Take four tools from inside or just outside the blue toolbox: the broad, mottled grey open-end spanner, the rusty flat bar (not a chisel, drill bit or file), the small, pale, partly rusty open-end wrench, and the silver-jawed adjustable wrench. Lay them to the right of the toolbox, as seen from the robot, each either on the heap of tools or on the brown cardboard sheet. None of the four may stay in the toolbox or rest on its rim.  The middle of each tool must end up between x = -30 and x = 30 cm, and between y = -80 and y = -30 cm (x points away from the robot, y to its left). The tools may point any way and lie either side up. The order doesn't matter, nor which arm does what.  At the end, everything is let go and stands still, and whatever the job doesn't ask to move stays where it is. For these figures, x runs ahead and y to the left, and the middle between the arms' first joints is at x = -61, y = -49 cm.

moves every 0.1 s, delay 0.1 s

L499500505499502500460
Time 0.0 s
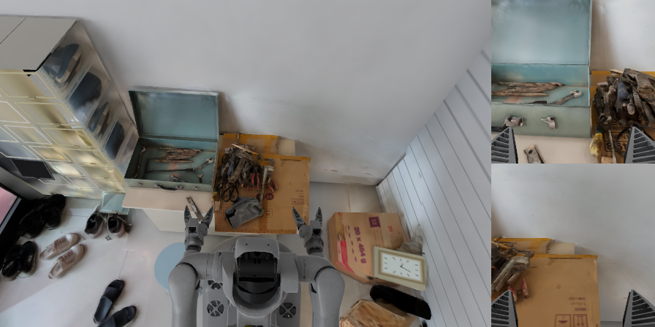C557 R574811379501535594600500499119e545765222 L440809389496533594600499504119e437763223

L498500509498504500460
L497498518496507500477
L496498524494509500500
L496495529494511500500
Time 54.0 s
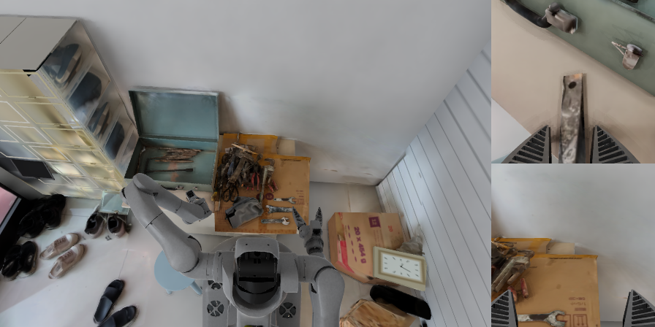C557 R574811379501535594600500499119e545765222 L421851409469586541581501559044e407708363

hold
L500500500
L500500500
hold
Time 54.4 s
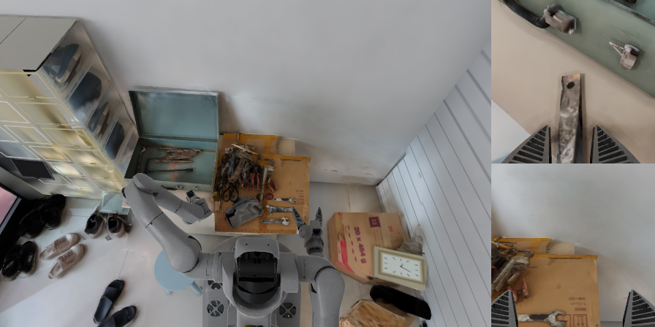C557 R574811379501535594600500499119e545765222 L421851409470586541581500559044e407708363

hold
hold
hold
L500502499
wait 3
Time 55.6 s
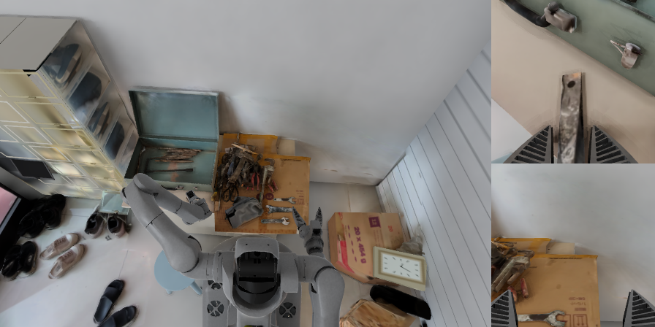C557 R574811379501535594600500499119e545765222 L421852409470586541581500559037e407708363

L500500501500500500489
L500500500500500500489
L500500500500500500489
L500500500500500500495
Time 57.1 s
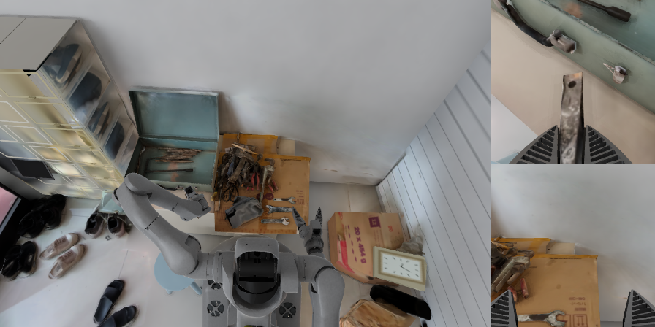C557 R574811379501535594600500499119e545765222 L421839409470586542581500559025e405697357

L499499498
L498501496
L498501496
hold
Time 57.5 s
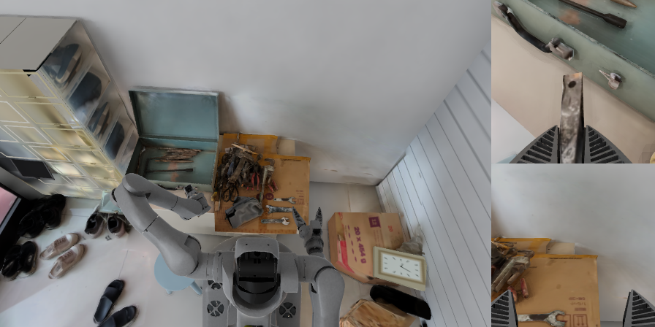C557 R574811379501535594600500499119e545765222 L421837409470586542581500559025e405695355

hold
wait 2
L501490500
L502480501500501500500
L511463506500504500500
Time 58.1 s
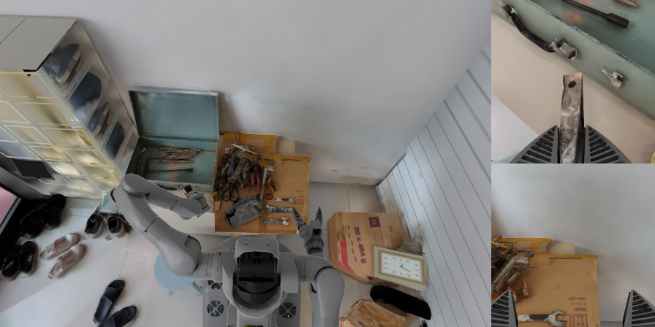C557 R574811379501535594600500499119e545765222 L421835408469586541581501559025e405693353

L518451509501505500500
L535449518502507499500
L547453521502508499500
L554467522501509500500
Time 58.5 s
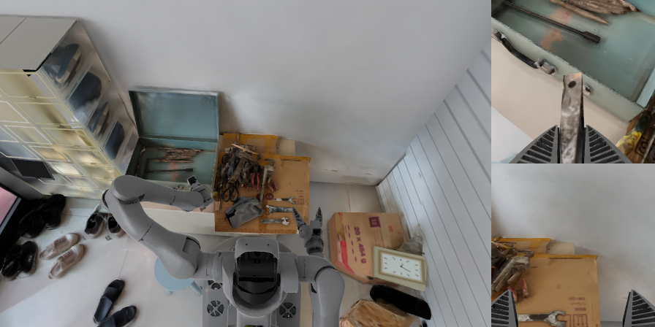C557 R574811379501535594600500499119e545765222 L429820411472586543584500554025e404683345

L556478522500509501500
L559490520499510501500
L560496520499511501500
L561501520499511501500
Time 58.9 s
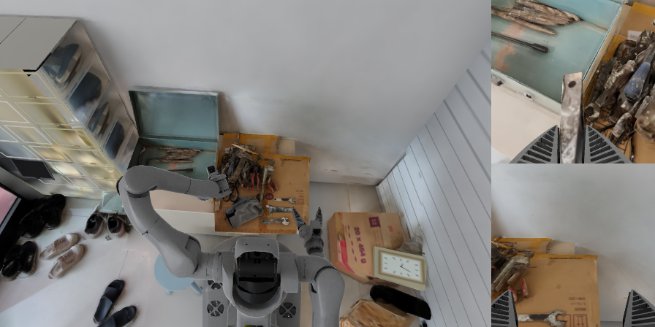C557 R574811379501535594600500499119e545765222 L457808421480586548591499541025e415679350

L562504521499511501500e534513530
L563505521500511501500e533516528
L563507521500512501500
L564505521500512501500
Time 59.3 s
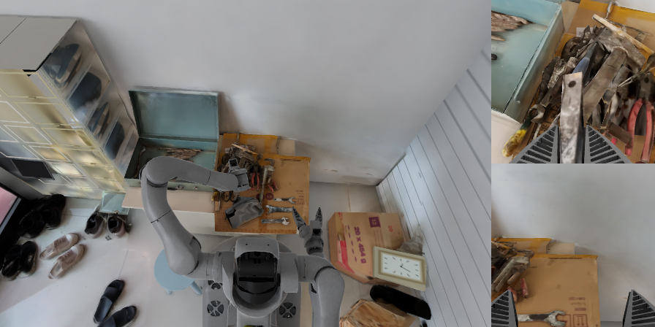C557 R574811379501535594600500499119e545765222 L483807429486585550596500526025e429682360

L566504522500512500500
L567505522499512500500e535519517
L567506521499512500500e536522516
L565510521500512500500
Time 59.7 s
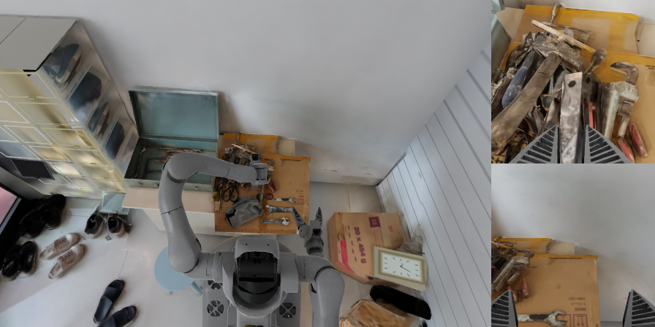C557 R574811379501535594600500499119e545765222 L510808437495585552599500510025e445688367

L566512521500512500500
L567517521500511500500
L567522520500510500500
L562533517500510500500e544545506
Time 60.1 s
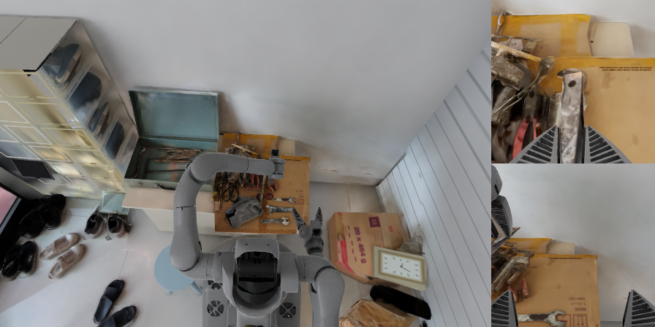C557 R574811379501535594600500499119e545765222 L536813446502585552600501496025e462698370

L559541515500510499500e543552504
L543556507498508499500
L534560504499507500500
L519556500500504500500
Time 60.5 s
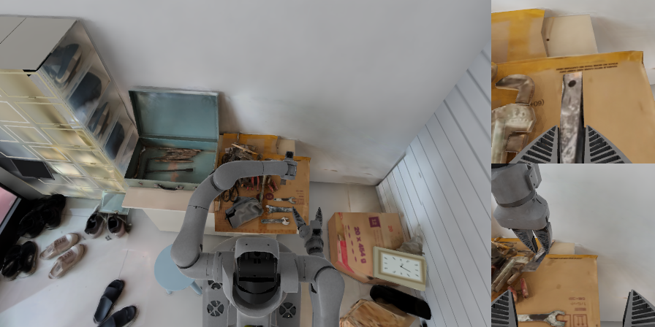C557 R574811379501535594600500499119e545765222 L556829453508585552599500484025e477715370

L512549496e511542498
L506536497e504532500
L501530495
L502517498
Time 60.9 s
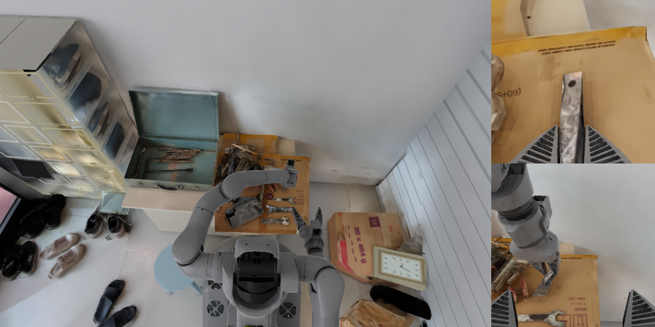C557 R574811379501535594600500499119e545765222 L559845452509585552598500482025e483729369

L502509499
L502505499
L502504500
L502503501
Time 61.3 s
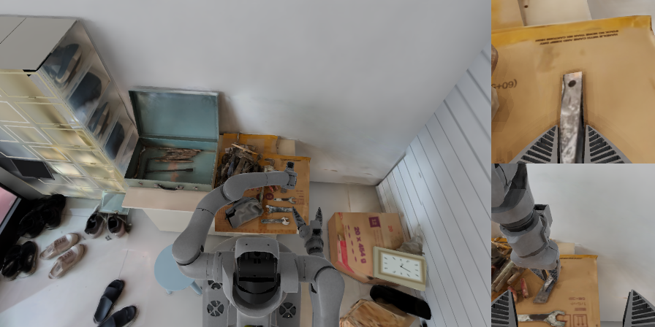C557 R574811379501535594600500499119e545765222 L559850451509585551598500482025e484732369

L502501502
L502500501
hold
hold
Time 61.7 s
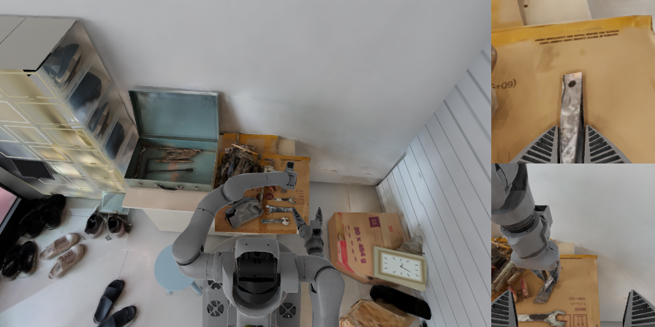C557 R574811379501535594600500499119e545765222 L559850452509585552598500482025e485733368

hold
hold
hold
L501500500500501500517
L501499500500501500517
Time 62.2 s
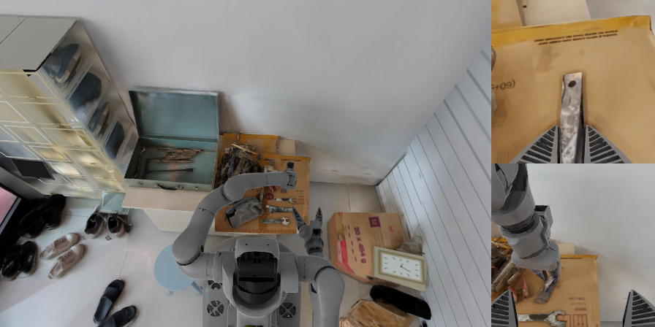C557 R574811379501535594600500499119e545765222 L560850452510585552598500481025e485733368

L499493500500500500511
L499487500
L499471501
L499459499
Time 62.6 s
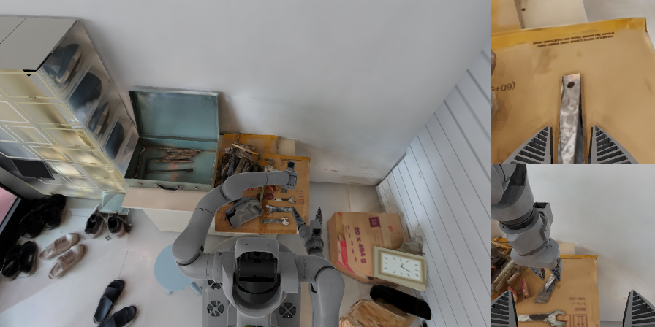C557 R574811379501535594600500499119e545765222 L560847451510585551598500480040e483730369

L498458499
L497461499
L497472499
L498480499
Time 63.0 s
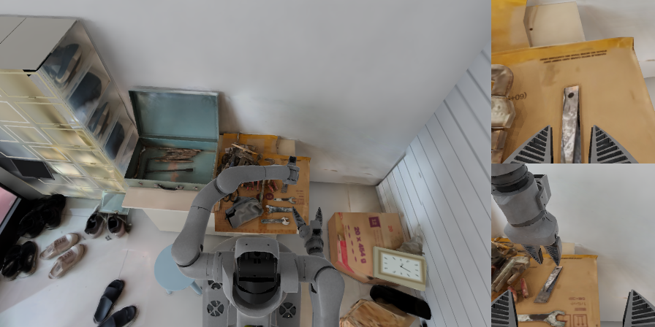C557 R574811379501535594600500499119e545765222 L560833450510585551598500480040e479721371

L499490499
L500495500
L499498500
L500498500
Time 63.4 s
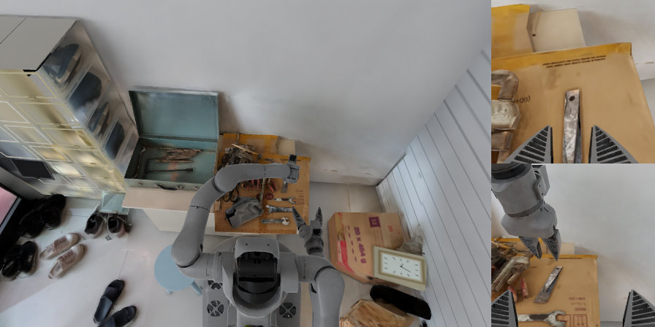C557 R574811379501535594600500499119e545765222 L559829449510585552598500480040e478718371

L500498500
hold
hold
hold
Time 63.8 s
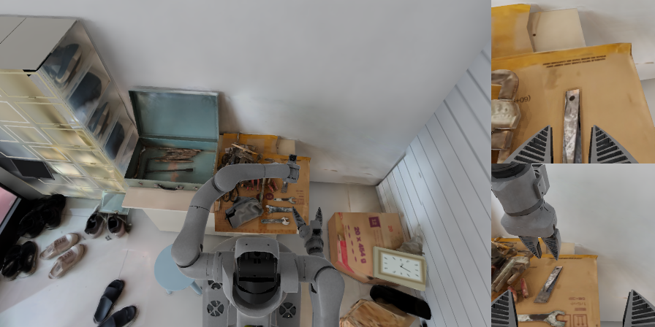C557 R574811379501535594600500499119e545765222 L559829449510585552598500481040e477718371

hold
hold
hold
hold
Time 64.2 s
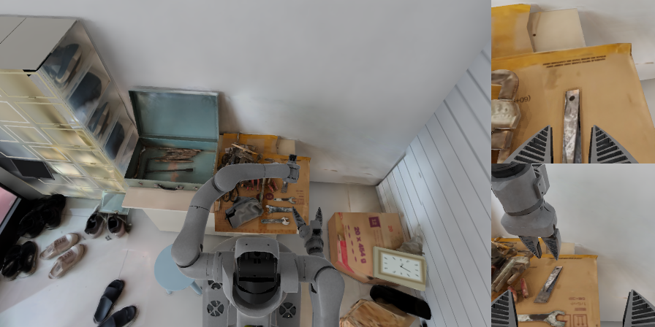C557 R574811379501535594600500499119e545765222 L559829449510585552598500481040e477718371

hold
hold
hold
hold
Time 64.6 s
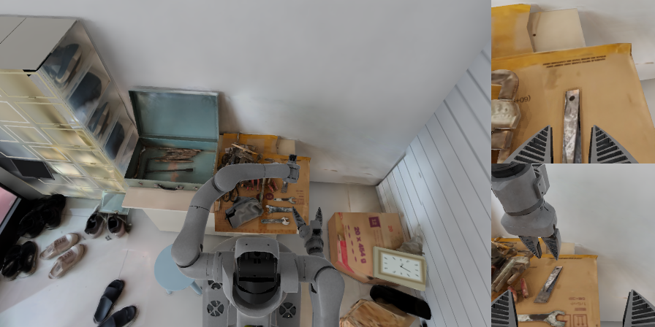C557 R574811379501535594600500499119e545765222 L559829449510585552598500481040e477718371

hold
hold
hold
hold
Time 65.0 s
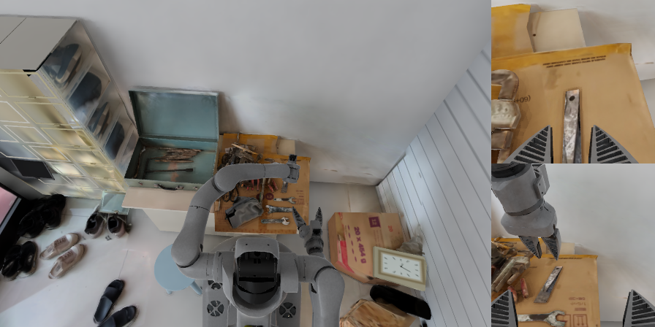C557 R574811379501535594600500499119e545765222 L559829449510585552598500481040e477718371

done
